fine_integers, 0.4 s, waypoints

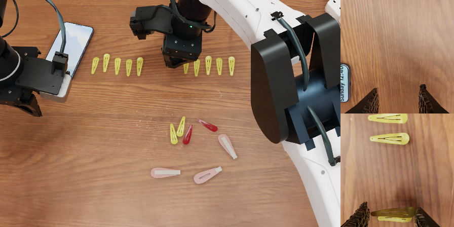R 446 37 44, 1 28 -96, 100 1 1, 44. L 300 268 98, -3 -16 -99, -99 12 1, 36. Camera -6 -24 699, 44 8 -90, 7 -100 -6
44602,3662,4424,-20610,-20822,-3041,4382,29959,26819,9804,19983,-22449,1537,3605

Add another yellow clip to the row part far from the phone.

44588,3861,3624,-20591,-20927,-3090,3336,29994,26885,9698,19981,-22471,1555,3576
